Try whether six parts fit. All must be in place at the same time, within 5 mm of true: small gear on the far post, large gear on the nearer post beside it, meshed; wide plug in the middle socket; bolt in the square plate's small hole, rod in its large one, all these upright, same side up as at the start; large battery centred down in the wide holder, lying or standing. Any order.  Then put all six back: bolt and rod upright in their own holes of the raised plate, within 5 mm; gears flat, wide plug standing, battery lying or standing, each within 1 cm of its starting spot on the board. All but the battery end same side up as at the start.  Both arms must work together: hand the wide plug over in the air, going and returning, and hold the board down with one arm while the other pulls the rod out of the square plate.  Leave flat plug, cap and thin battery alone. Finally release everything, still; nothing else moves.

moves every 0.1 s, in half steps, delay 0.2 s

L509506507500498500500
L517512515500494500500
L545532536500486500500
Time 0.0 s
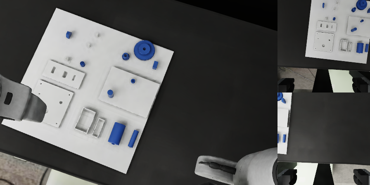C577 R551703253499600498596500472078e517617144 L430703292500600498597499474079e399616183

L569550554498478501500
L595570574496472501500
L611584589496468501500
L619592597494466500460
L623596601494464500460
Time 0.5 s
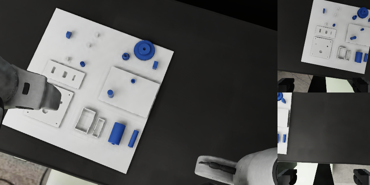C577 R551703253499600498596500472078e517617144 L439709300500600502599500486079e403613195

L622596604493464499470
L623596606493464499491
L621596607496464500507
L619596607496464501500
L618596605496464501500
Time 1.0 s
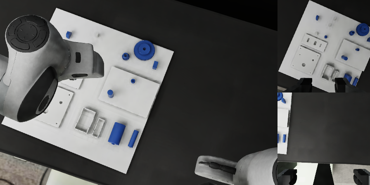C577 R551703253499600498596500472078e517617144 L460724316501600501600499507031e414612224

L620598605496464501500
L618598605498464501500
L618600605499464503500
L598612592499470503500
L576622577499476503500
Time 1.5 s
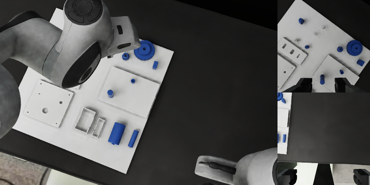C577 R551703253499600498596500472078e517617144 L481739333501600501596499529031e425622250

L546628555499484503500
L524626538501490504500
L510612526501494504500
L507598519
L506570515
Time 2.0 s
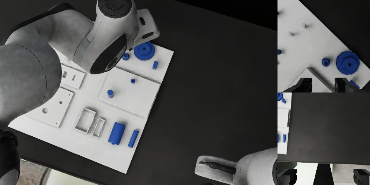C577 R551703253499600498596500472078e517617144 L490759341501600499593499538031e434636265

L505550513
L504530511
L504518511
L504512509
L503510507
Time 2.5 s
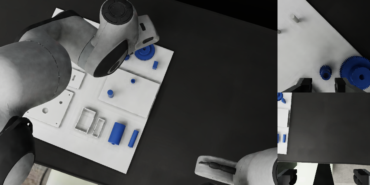C577 R551703253499600498596500472078e517617144 L490767341501600499593500538031e436642269

L502512506
L500512506
L501512504
L501508504
L501506502
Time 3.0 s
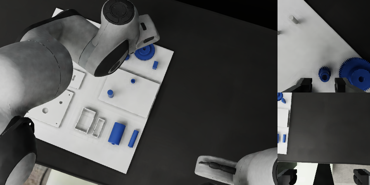C577 R551703253499600498596500472078e517617144 L490768342500600500592500538031e437642269

hold
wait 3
L501508497
L503520497
L501526497
L502526499
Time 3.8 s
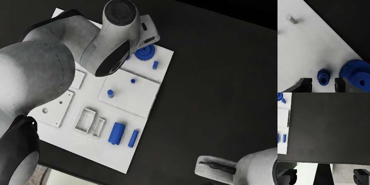C577 R551703253499600498596500472078e517617144 L491770342500600500592500539031e438643270

L502520499
L501510502
L501504502
hold
hold
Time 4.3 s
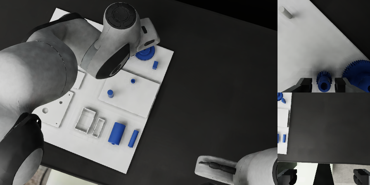C577 R551703253499600498596500472078e517617144 L491773342500600500592500539031e438645271

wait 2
L500500500500498500476
L500500500500498500476
L500500500500500500490
L500500500500500500493
L500500500500500500493
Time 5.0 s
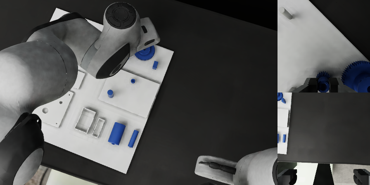C577 R551703253499600498596500472078e517617144 L491773342499600500592500539015e438645271

L500500500500500500493
L500488500
L502476499
L490448508503500501490
L477422513505500502490
L439424535512500508490
L405436553518500512490
L383456558520500513490
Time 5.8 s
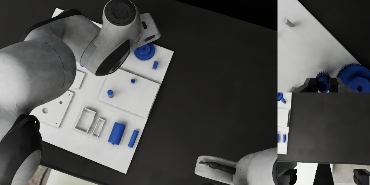C577 R551703253499600498596500472078e517617144 L490768346500600504592499539015e438644270

L381472557520500513490
L412498533515500509490
L446518511509502505490
L475524493
L492526486
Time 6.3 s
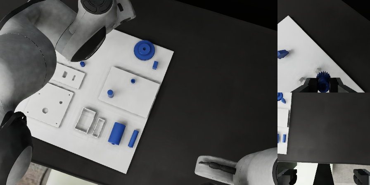C577 R551703253499600498596500472078e517617144 L472762359492598517592501540015e435641269

L497522486
L497518488
L496510491
L494504491
L493502494
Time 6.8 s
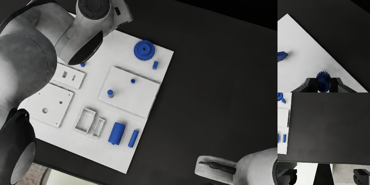C577 R551703253499600498596500472078e517617144 L471767359492598518592501539015e435642271

L493500494
L495500493
L495500493
L494500491
L495500493
L495498493
L498496494
L499496496
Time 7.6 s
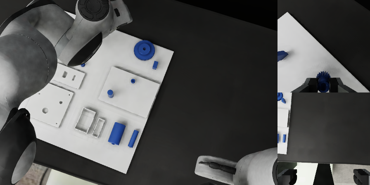C577 R551703253499600498596500472078e517617144 L470768358492598518592501539015e435643271

L499494498
L499494498
L499494498
L499496498
hold
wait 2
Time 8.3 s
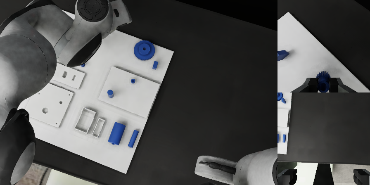C577 R551703253499600498596500472078e517617144 L470767358492598518592500539015e435642270

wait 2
L500504500
L500506500
L500510500
L500510504
L500512506
L498512512
L497512514
L497514514
L499516513
L501518513
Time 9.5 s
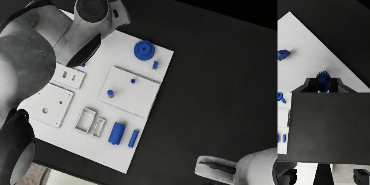C577 R551703253499600498596500472078e517617144 L469767358492598518592501539015e435642270

L503520512
L503520512497500497490
L503518512494500496490
L503518514491500493490
L505516513488500492490
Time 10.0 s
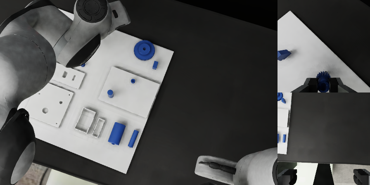C577 R551703253499600498596500472078e517617144 L469768358491598517592501539015e435642271

L507516512486502493490
L507518512484502492490
L509520511482502492490
L510522513481502490490
L510524513481502490490
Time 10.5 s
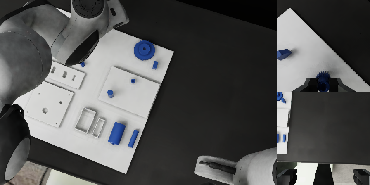C577 R551703253499600498596500472078e517617144 L468768357494599512592501540015e433643272

L510526513481502490490
L510526513481504490490
L509528511483504490490
L509528511485502491490
L509528511489502494490
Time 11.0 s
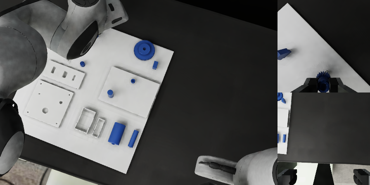C577 R551703253499600498596500472078e517617144 L468768358496600505592502540015e430643274

L511528511491502495490
L511528511491502495490
L511528511493502494490
L510528509493502494490
L510528509493502494490
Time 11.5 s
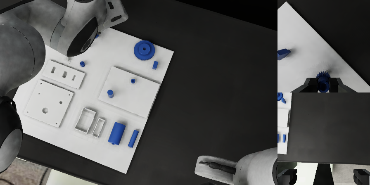C577 R551703253499600498596500472078e517617144 L468768358497600503592502540015e429644274

L500500500500500500490
hold
hold
hold
L503492501499500498490
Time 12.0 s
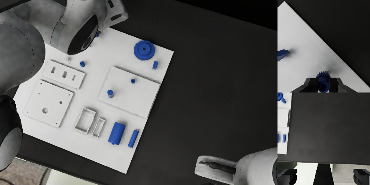C577 R551703253499600498596500472078e517617144 L469768358497600502592501540015e430644274

L505486502497502497490
L507482501504502499490
L509478501510502503490
L510476498519502505490
L507476497528502510490
L503480492528500510490
L501482487523498510490
L497486488517498506490
L494490490512498504490
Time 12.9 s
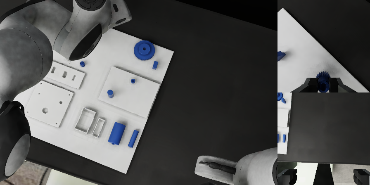C577 R551703253499600498596500472078e517617144 L471768359494599512592501538015e433644273

L493490492507498501490
L493490492
L493490492
L493490492
L493490492
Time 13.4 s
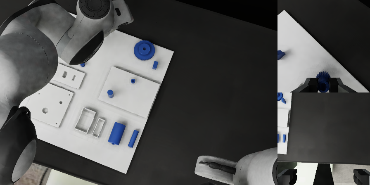C577 R551703253499600498596500472078e517617144 L471768359492598516592501538015e435644272

L493490492
L493490494
L499488496
L502488499
L503492501
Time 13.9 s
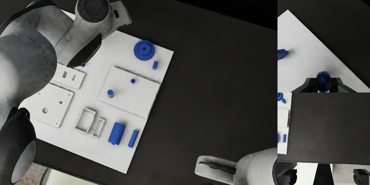C577 R551703253499600498596500472078e517617144 L470768358492598517592501539015e435643271

L503496503
hold
hold
hold
hold
